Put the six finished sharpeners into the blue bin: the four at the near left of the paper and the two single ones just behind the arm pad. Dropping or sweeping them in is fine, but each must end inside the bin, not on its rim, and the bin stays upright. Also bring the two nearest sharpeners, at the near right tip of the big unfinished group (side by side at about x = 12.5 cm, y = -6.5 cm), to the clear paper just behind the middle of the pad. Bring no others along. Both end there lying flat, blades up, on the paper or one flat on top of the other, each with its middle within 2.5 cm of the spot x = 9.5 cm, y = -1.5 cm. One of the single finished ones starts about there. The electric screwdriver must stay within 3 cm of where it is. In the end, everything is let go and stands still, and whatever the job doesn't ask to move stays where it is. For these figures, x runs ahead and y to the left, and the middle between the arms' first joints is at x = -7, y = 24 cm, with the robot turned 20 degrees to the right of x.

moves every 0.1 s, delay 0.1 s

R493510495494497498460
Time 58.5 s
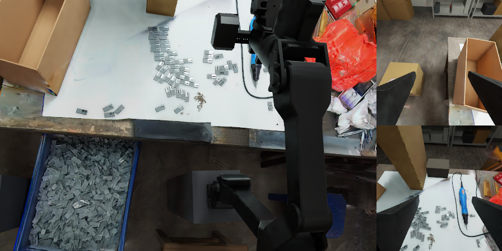C574 R550629336499562579600498503087 L395630330498563577600502502086

R486521490489494497460
R476536483484492496473
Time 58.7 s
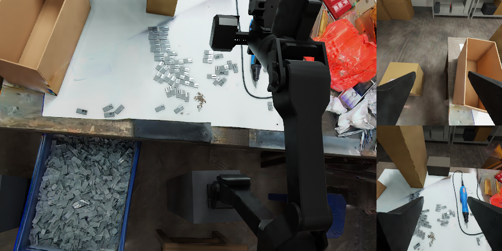C574 R548631335497565576600497506061 L395630330498563577600502502086

R471547478481491495495
R467552475479490494510
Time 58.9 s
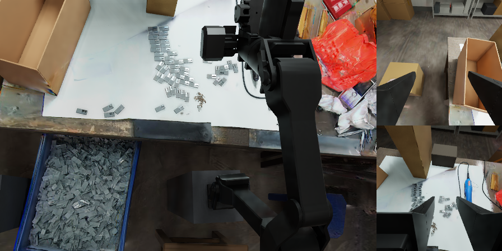C574 R543639331495574567599495512042 L395630330498563577600502502086

R467552475479490494500
R468551476480490494500
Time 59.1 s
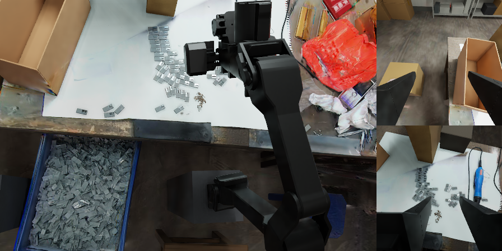C574 R537649326494583555598494520045 L395630330498563577600502502086

R468551476480490494500
R468551476480490495500
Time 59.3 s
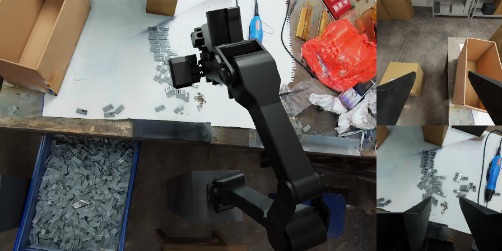C574 R530659321494590543596493528045 L395630330498563577600502502086

R468552475480491495500
R468553475479490494500
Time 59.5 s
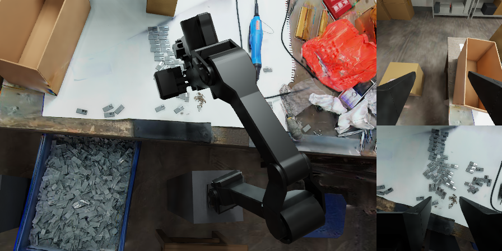C574 R524670316495595530593494535045 L395630330498563577600502502086

R468552475480490494500
R474542480482492495500
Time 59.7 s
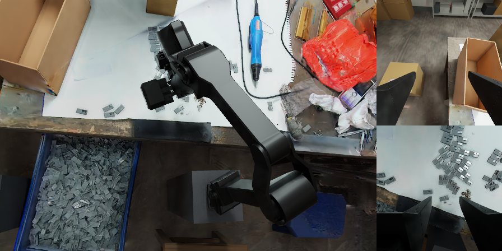C574 R518680311498599516591496542045 L395630330498563577600502502086

R481533485485493496500
R491516494492496498500
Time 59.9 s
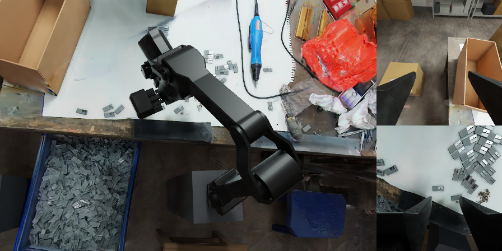C574 R513688307501600503588498547045 L395630330498563577600502502086

R497505498497498500500
hold
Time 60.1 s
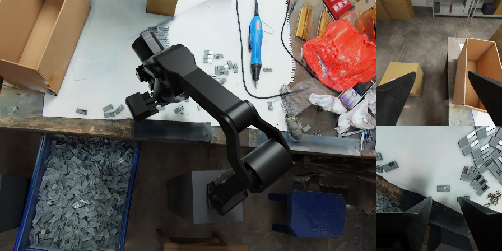C574 R511691306502600498587499549045 L395630330498563577600502502086

hold
hold
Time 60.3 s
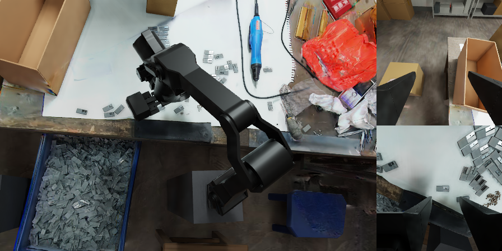C574 R512691306501600498587500549045 L395630330498563577600502502086

hold
R497506501500501500500
R495512501
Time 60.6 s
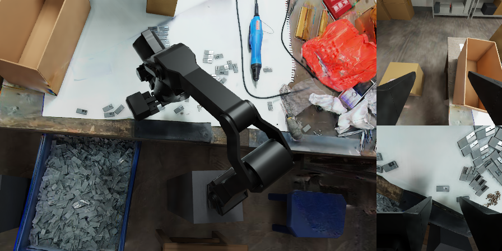C574 R511691306501600498587500549045 L395630330498563577600502502086

R497517500500501500500
R500518500
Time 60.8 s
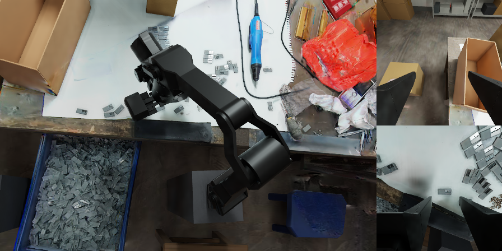C574 R510694306501600498587500549045 L395630330498563577600502502086

R501517500
R501516499
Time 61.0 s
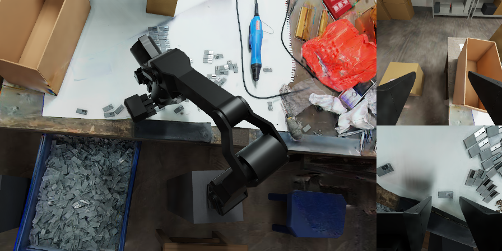C574 R510697306501600498587500549045 L395630330498563577600502502086

R500511499
R501507499
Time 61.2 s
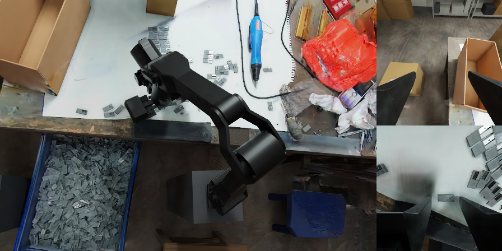C574 R510700306501600498587500548045 L395630330498563577600502502086

R500503500500501500472
R501503500500501500472
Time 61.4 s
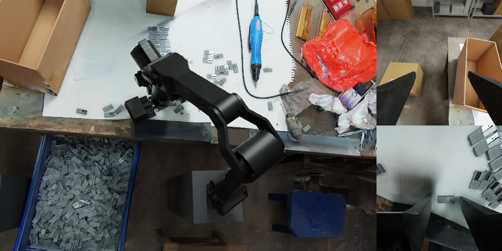C574 R510701306501600499588500548039 L395630330498563577600502502086

R500501500500501500485
R501501500500500499495
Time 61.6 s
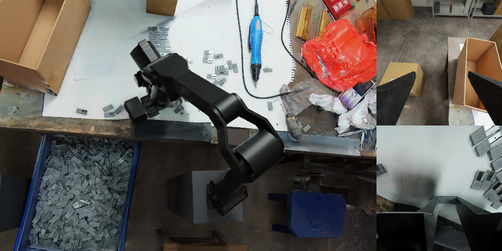C574 R510701306500600498588501548023 L395630330498563577600502502086

R501501499500500499495
R501501500500500499494
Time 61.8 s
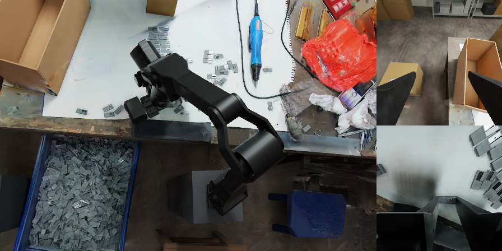C574 R510701306501600498588500548023 L395630330498563577600502502086

R501501500500500500504
hold
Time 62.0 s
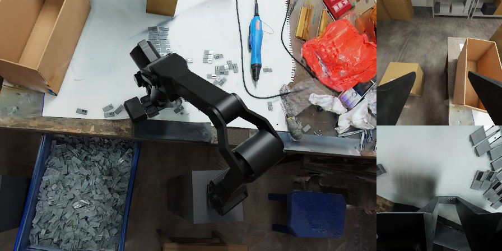C574 R510701306501600499588500548023 L395630330498563577600502502086

R501490499
R501480499
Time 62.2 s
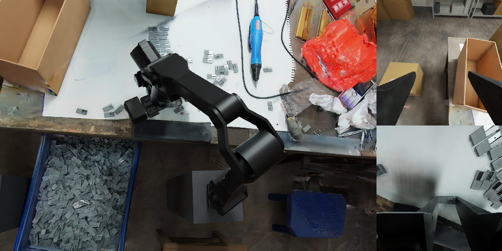C574 R510701306500600499588500548024 L395630330498563577600502502086

R484479486500491499500
R467484471500482500500
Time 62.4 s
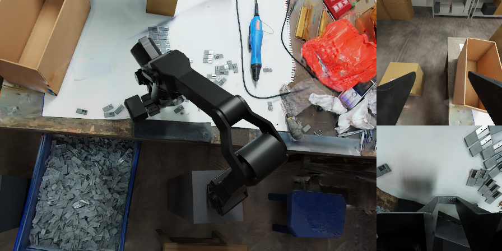C574 R510697306501600498587500549024 L395630330498563577600502502086

R452493457500473500500
R446497452500470500500
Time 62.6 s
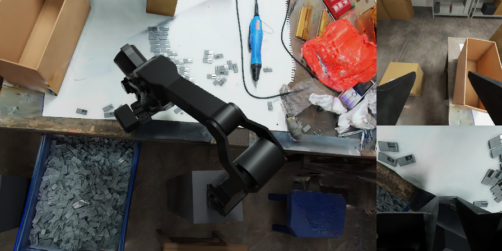C574 R502694299502600499579499561024 L395630330498563577600502502086

R443501449500468500500
R443503449500468500500
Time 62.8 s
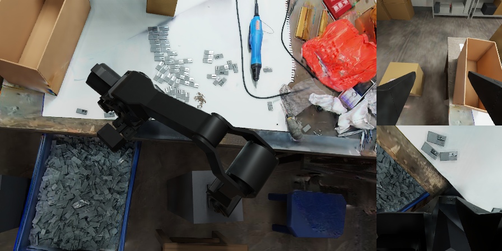C574 R491694289502600499564499577024 L395630330498563577600502502086

R453503457500472500500
R462502466500476500500
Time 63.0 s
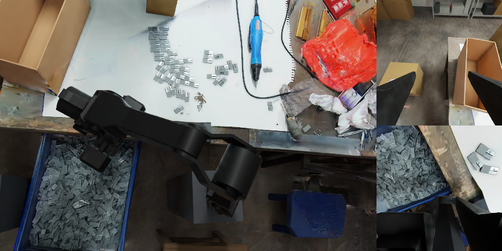C574 R480695280502600499546500589024 L395630330498563577600502502086

R480501483500486500500
R493500494500495500500
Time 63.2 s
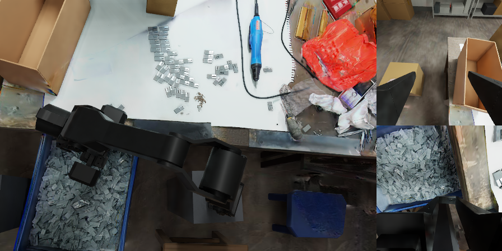C574 R474695274502600499533500595024 L395630330498563577600502502086

hold
hold
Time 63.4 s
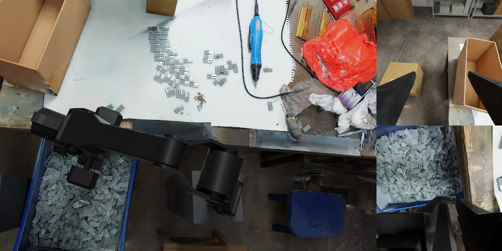C574 R473695274502600499531500595024 L395630330498563577600502502086

hold
hold
